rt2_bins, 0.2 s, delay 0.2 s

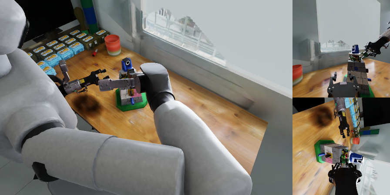R 370 -31 227, 26 74 -61, 38 51 77, 14. L 345 142 157, 93 -35 9, -35 -94 0, 51. Camera 49 -447 735, 45 43 -78, 69 -73 0

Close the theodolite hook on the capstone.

0 128 129 125 147 113 128 226 128 128 128 128 128 128 67
